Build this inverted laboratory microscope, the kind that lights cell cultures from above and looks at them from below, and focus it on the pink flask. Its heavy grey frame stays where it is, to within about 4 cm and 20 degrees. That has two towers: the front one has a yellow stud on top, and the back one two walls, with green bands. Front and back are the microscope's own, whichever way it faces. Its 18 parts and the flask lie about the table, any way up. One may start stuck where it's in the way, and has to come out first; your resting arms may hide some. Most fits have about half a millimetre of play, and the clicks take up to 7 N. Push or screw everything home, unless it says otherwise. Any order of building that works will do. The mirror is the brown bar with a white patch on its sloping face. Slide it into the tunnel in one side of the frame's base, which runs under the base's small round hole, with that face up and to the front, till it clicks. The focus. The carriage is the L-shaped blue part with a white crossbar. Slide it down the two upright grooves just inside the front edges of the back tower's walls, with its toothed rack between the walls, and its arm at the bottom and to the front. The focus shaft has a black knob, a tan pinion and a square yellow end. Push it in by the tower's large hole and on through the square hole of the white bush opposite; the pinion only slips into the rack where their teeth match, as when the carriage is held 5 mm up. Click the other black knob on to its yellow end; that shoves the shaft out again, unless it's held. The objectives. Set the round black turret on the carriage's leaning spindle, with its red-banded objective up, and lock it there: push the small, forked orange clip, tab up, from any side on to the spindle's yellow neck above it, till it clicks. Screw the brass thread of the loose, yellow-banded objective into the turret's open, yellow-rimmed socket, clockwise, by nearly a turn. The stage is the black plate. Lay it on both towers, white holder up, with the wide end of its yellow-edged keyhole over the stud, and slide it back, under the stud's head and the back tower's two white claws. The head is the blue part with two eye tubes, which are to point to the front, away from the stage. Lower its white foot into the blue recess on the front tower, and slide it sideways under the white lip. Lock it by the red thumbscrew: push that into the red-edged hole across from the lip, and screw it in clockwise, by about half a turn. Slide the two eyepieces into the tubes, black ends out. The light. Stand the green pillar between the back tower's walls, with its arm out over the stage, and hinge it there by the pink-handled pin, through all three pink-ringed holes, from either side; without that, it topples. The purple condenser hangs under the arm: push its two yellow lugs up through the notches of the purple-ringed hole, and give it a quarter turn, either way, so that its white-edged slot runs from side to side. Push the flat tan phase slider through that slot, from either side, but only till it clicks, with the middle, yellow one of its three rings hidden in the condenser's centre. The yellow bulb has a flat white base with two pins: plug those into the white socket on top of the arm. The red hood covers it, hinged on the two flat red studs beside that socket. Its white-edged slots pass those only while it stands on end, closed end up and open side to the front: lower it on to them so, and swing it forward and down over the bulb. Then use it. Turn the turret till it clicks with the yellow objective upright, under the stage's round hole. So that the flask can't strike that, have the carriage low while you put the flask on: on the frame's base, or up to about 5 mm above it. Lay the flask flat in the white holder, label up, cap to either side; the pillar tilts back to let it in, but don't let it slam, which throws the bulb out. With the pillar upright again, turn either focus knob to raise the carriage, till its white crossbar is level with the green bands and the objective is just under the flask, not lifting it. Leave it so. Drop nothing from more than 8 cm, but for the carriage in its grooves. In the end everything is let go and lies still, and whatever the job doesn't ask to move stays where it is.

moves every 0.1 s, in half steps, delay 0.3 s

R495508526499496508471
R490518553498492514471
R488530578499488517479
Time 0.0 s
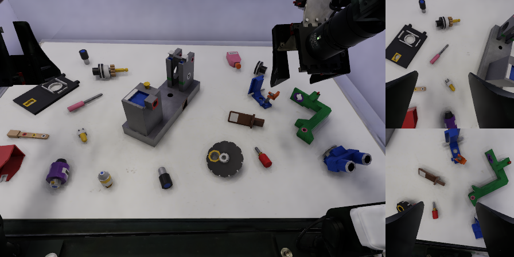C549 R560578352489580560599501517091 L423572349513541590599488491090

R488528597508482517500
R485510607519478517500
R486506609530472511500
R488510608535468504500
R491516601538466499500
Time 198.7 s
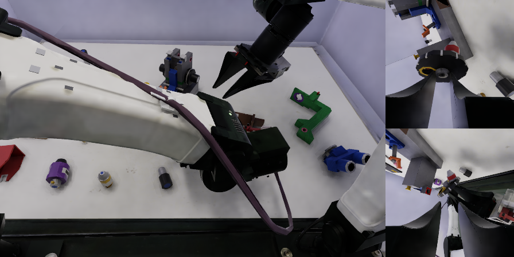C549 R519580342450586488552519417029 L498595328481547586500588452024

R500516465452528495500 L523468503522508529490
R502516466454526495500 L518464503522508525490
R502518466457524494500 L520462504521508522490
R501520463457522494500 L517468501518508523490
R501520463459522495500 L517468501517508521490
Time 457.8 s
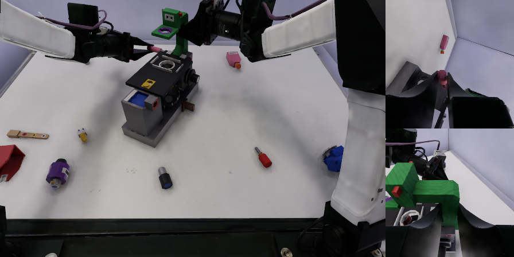C549 R495571396409500542542501591024 L472593409559537572514408536015

R500528500491500496500 L489500504
R500528500491500496500 L487500505
R502528501490500498500 L488500503
R502528501490500498500 L492500503
R500526500490500498500 L492500503
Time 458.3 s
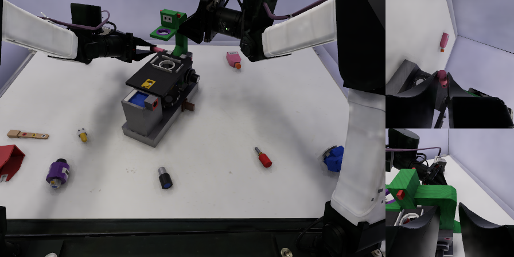C549 R495569396409497541541498591031 L474593409560537571515408536015

R500526500491500496500 L492500503
R500526500491500496500 L492500503
R500526500491500496500 L493500501
R500524500490500498500 L493500501
R500524500490500498500 L495500502
R500524500493500497500 L495500502
R500522500493500497500 L496500500
R500520500494500498500 L496500500
R500516500
R500512500
R500510500
R500510500 L507500499
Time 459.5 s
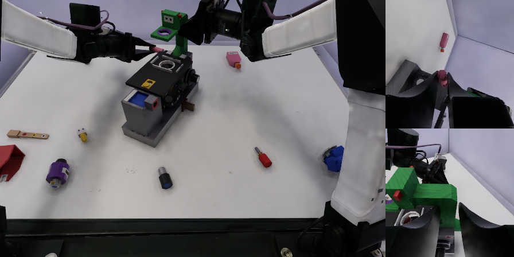C549 R495570396409499541541500591031 L474593409561537571515408535015

R499510502 L507500499
R500510500 L507502499
R500506500 L506500501
L507500499
L504500500
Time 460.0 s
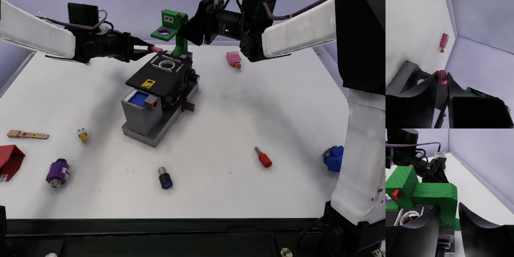C549 R495571396409499541541500591031 L473593409560537571515408535015

L504500500
L507500499
L513500495
L513500495
L518500493
L519500491
L517500492
L517500492
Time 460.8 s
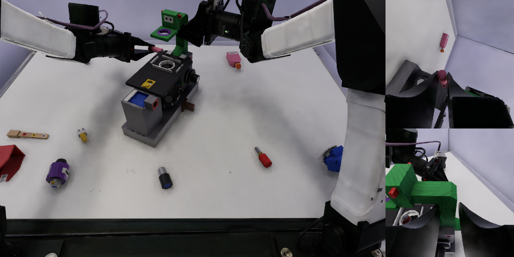C549 R495571396409499541541500591031 L474593408561537570515408536015

L517500490
L518498488
L522494484500500500490
L527492479
L527492479501502498490
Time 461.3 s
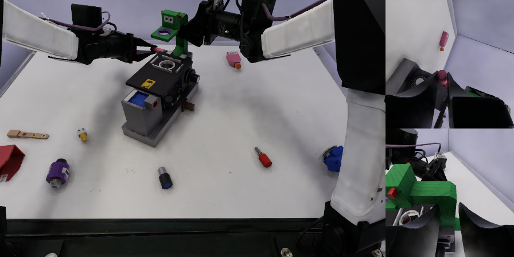C549 R495571396409499541541500591031 L475593408561537570513408536015

L530490476
L535488474501506498490
L535488474501506498490
L541486472501508498490
L545484467501510498490
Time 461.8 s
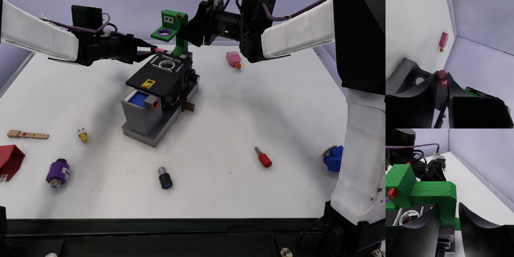C549 R495571396409499541541500591031 L475593407559537572513408537015

L546484465501512498490
L500500500500500500490
hold
hold
L503498497
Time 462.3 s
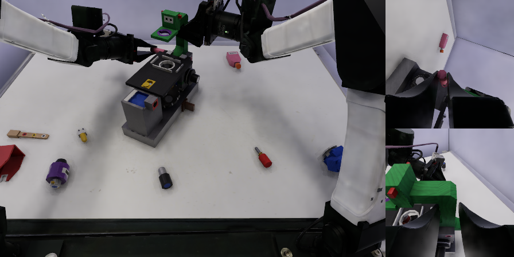C549 R495572396409500541541500591031 L475593407558537573513408536015

L505498498
L507498499499504502490
L507498499
L509496499501506503490
L509496499500508504490
L512496498500510504490
L512494498500510504490
L512494498500512504490
L517496496501512503490
L520496493501512503490
L524496491502512501490
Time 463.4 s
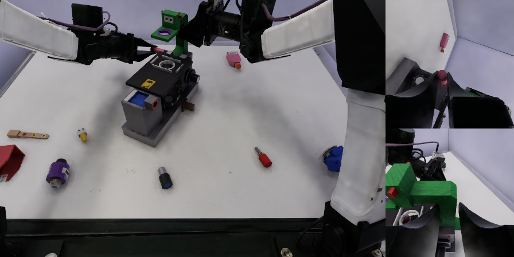C549 R495572396409500541541500591031 L475593407558538572514408537015

L529496489502512501490
L532496486502512501490
L535496485502514501490
L540496482500514500490
L541496481500514500490
L536496483500512500490
L534496482502510501490
